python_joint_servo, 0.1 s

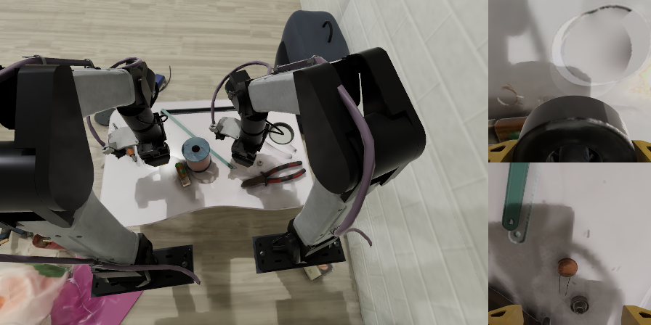R joints 17 102 54 -42 1 -43, 271 -93 60, 0 -1 -100, 87 -50 0, 51. L joints -5 102 58 -46 1 -107, 291 148 76, 0 -1 -100, 98 21 -1, 55. Camera -22 -4 650, 40 -11 -91, -13 -99 7
right.servo_j([0.294, 1.786, 0.940, -0.734, 0.012, -0.751])
right.gripper.move(0.051)
left.servo_j([-0.085, 1.786, 1.012, -0.806, 0.015, -1.865])
left.gripper.move(0.055)

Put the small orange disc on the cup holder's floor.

right.servo_j([0.298, 1.823, 0.888, -0.654, 0.015, -0.729])
right.gripper.move(0.035)
left.gripper.move(0.015)
